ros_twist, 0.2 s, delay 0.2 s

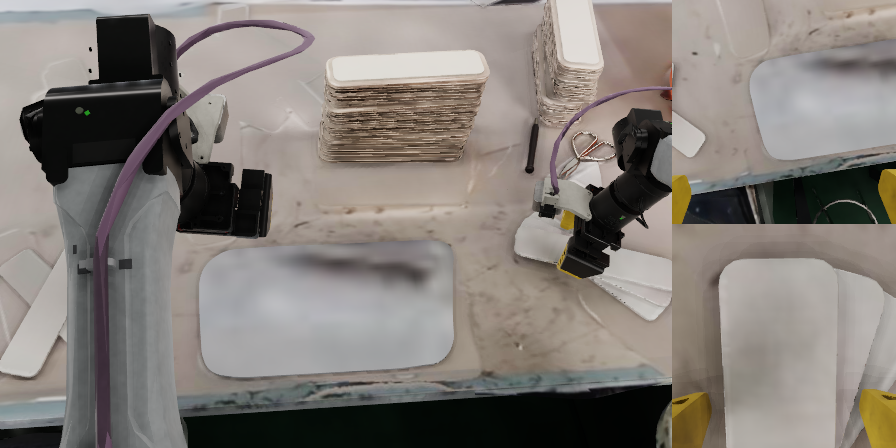R 481 -204 25, 9 33 -94, 98 -22 2, 78. L 283 273 304, 48 1 -88, -1 -100 -1, 94. Camera -99 112 769, 63 4 -78, 6 -100 0

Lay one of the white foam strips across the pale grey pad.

right_twist: {linear: {x: 0.001, y: 0.001, z: -0.002}, angular: {x: 0.00, y: 0.00, z: 0.00}}
right_gripper: {position: 0.077}
left_twist: {linear: {x: 0.000, y: 0.000, z: 0.000}, angular: {x: 0.00, y: 0.00, z: 0.00}}
left_gripper: {position: 0.094}
